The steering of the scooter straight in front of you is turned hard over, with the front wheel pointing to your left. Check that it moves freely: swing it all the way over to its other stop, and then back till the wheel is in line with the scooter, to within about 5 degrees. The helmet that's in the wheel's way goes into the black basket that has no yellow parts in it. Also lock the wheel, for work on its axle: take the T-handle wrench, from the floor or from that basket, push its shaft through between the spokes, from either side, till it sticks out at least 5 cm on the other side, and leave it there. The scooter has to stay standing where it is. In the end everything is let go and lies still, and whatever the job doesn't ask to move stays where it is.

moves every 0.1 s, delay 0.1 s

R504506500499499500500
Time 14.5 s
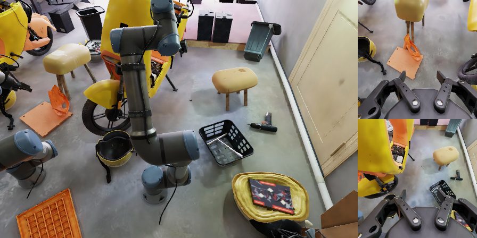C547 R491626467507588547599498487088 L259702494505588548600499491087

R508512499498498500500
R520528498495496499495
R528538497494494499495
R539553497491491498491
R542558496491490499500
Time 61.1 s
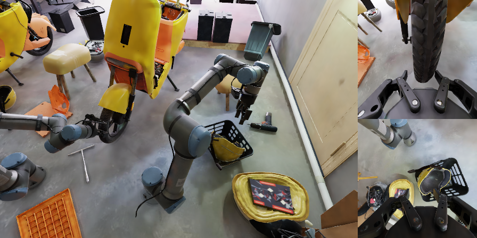C547 R581708434478593469495530595070 L378745449509575565593517468079

L502469471500499500507
L497461465
L480473465493492497495
L466490470486484495495
L455517483479477494486
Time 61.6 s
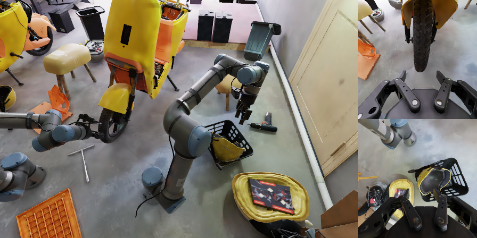C547 R581708434478593469495530595070 L375732436506578562595514473084

L453530493478476494491
L451543501478475494483
L451544501478474493491
L452544501478474493483
L452544501477474493491
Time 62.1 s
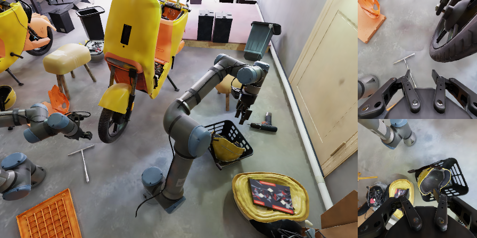C547 R581708434478593469495530595070 L354747433496594533600501509064

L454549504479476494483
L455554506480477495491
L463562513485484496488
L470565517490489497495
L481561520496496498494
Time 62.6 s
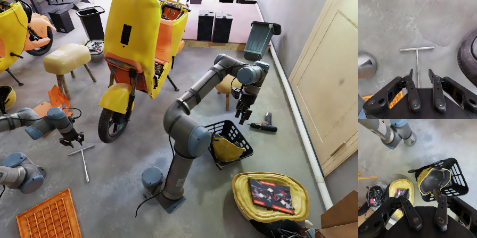C547 R581708434478593469495530595070 L335770437499600503591500542045

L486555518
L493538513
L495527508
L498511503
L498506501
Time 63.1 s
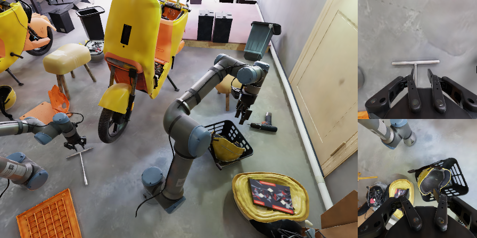C547 R581708434478593469495530595070 L330789443500600500590500544041

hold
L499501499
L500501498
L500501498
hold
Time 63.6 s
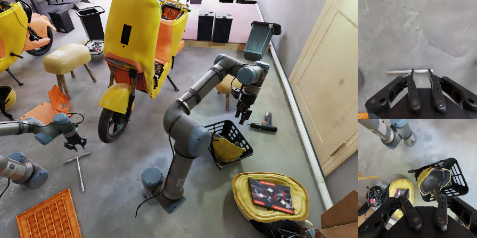C547 R581708434478593469495530595070 L330790444500600500590500544041

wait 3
L499501493
L497502486
L495503470500498500500
L493504459
L494503461
L496502472500499500500
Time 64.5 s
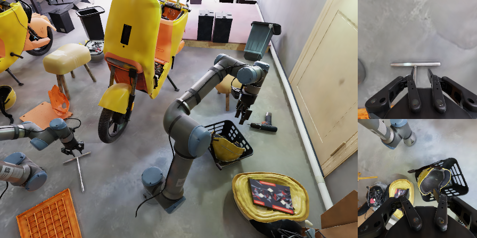C547 R581708434478593469495530595070 L328791432500600500589500546041

L499500488
L500500495
hold
hold
L499508500500500500493
L499515500500500500493
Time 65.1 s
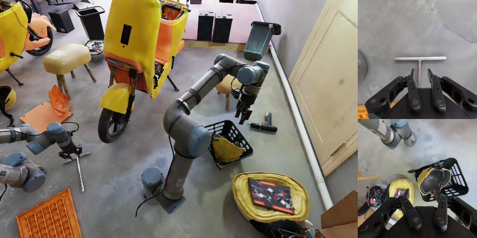C547 R581708434478593469495530595070 L327792427500600500589500546041

L498522499500500500489
L499523499500500500495
L499520499500500500494
L500516500
L500508500
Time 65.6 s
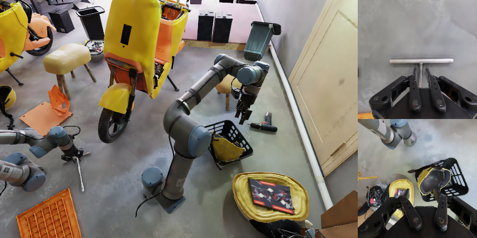C547 R581708434478593469495530595070 L327801427500600500589500546029

L500504500
hold
hold
L500500500500500500472
L500500500500500500472
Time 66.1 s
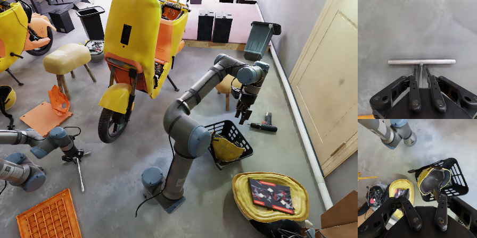C547 R581708434478593469495530595070 L327802427500600500589500546028

L500500500500500500473
L500500500500500500488
L500500500500500500491
L500500500500500500491
L500500500500500500491
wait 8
L500494500
L500488500
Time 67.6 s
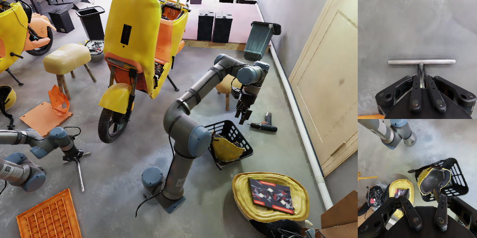C547 R581708434478593469495530595070 L327802427500600500589500546009

L500471502
L500459503
L497451515500497500491
L494453526500495500491
L488460545500491500491
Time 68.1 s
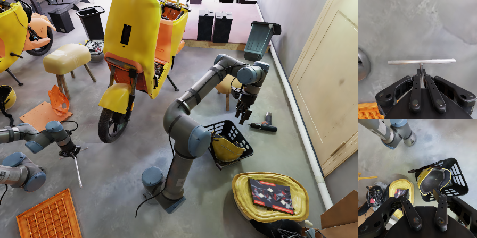C547 R581708434478593469495530595070 L326788429499600499588501548009

L485465556501490500491
L482470564501488500491
L482471564500488500491
L482473565500487500491
L483475566500487500491
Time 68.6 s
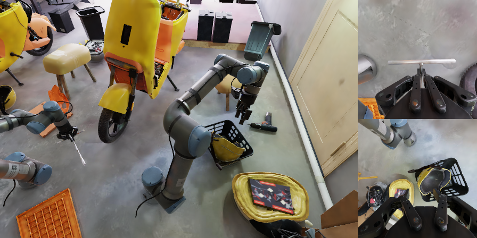C547 R581708434478593469495530595070 L318771458499600499577501564009

L486480568500485500491
L487484569500484500491
L492494571500482500491
L496501571501482500491
L504516569500481500491
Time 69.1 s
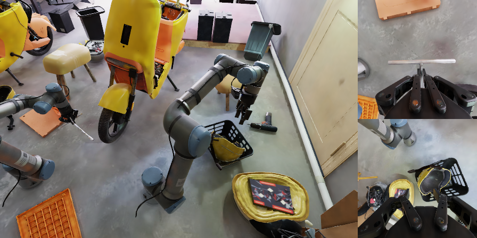C547 R581708434478593469495530595070 L313766485499600499561501579009

L509524566500480500491
L511528557500482500491
L511525549500484500491
L508518533500489500491
L506512523500492500491
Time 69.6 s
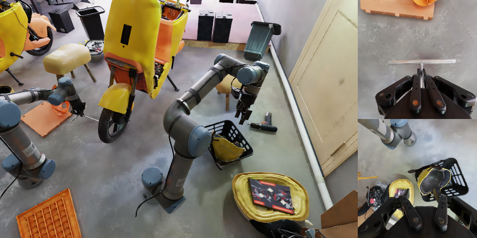C547 R581708434478593469495530595070 L317776511500600499537501593009

L502504510501497500491
L501501505
hold
hold
hold
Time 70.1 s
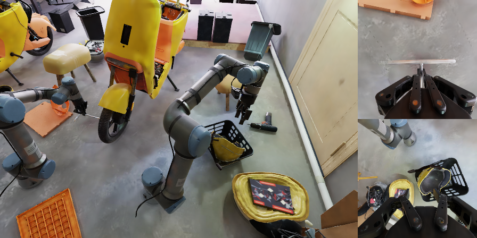C547 R581708434478593469495530595070 L318778515500600499533501595009

L507501498500500499491
L513503496
L529507490499500497491
L539510486498500496491
L549512483497500494491
L550513483498499494491
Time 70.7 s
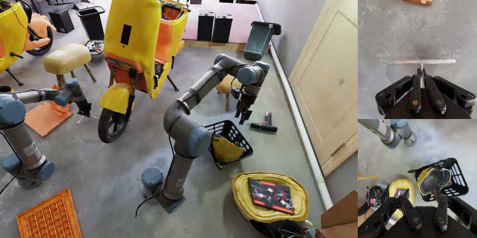C547 R581708434478593469495530595070 L331781511504600498533501594009

L550515484497499492491
L548517484497500490491
L541519486495500487491
L536519488495500486491
L532521489494500485491
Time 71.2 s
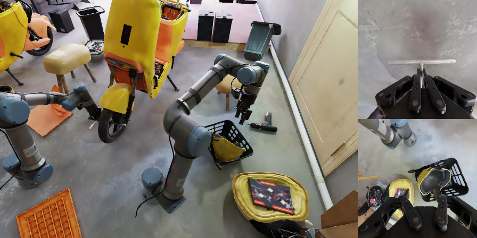C547 R581708434478593469495530595070 L350787505518598493533501595009

L531522489494500484491
L528519490495500485491
L526515491495500486491
L523509492496500489491
L522506492496500490491
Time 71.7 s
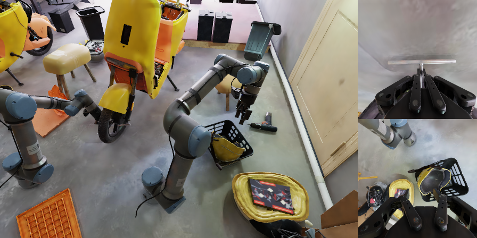C547 R581708434478593469495530595070 L363795500540590485533501594009

L516505494497500492491
L511506496497500493491
L504505498499500497527
L502502500500500499527
L500501500500500500527
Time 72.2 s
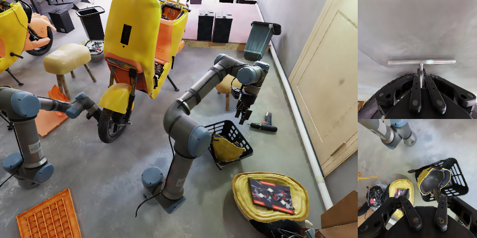C547 R581708434478593469495530595070 L368797498549585482533501594019

L500500500499500500517
L500500500499500500505
hold
hold
hold
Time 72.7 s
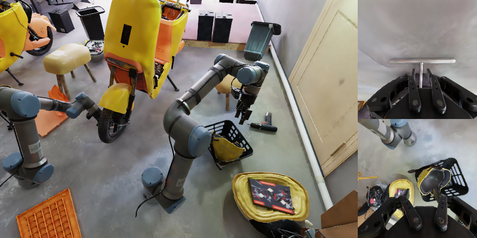C547 R581708434478593469495530595070 L368797498549585482533501594036

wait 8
L497495501
L494490502
L487477505
L483468507
L479458508
L478455508
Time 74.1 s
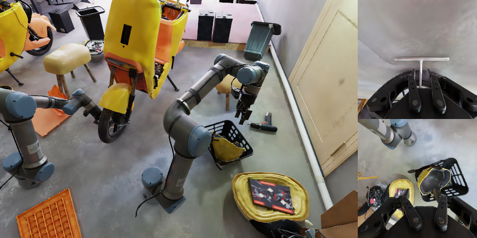C547 R581708434478593469495530595070 L363787500549585481533502594036

L477446508501500500510
L477439508501500500510
L477435508501500500517
L477435508501500500508
L480443508501500500512
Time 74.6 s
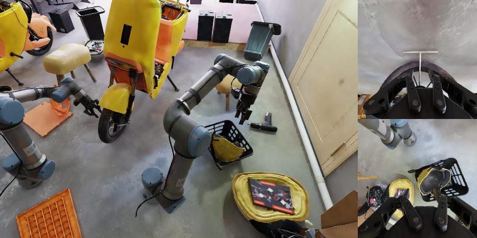C547 R581708434478593469495530595070 L354764503549585482533501594049

L482450507500500500506
L488466504500500500507
L491476503
L496490501
L498495501
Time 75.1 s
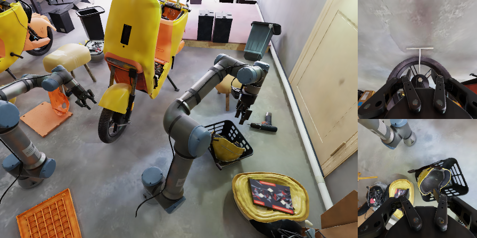C547 R581708434478593469495530595070 L348746505549585482533501594060

hold
hold
hold
hold
hold
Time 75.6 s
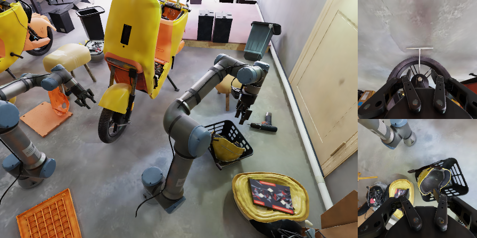C547 R581708434478593469495530595070 L347746505549585482533501594060

hold
hold
hold
hold
hold
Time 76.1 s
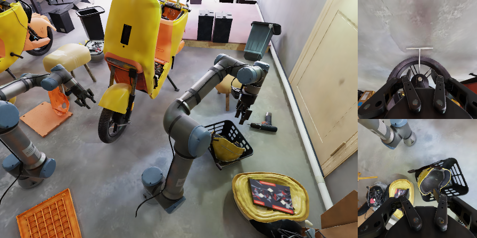C547 R581708434478593469495530595070 L347746505549585482533501594060

hold
hold
hold
hold
hold
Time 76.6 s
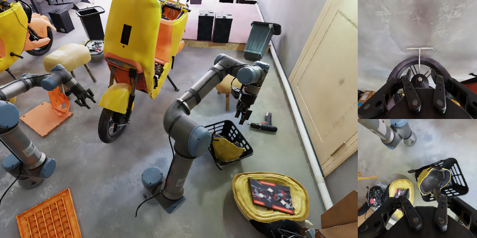C547 R581708434478593469495530595070 L347746505549585482533501594060

done
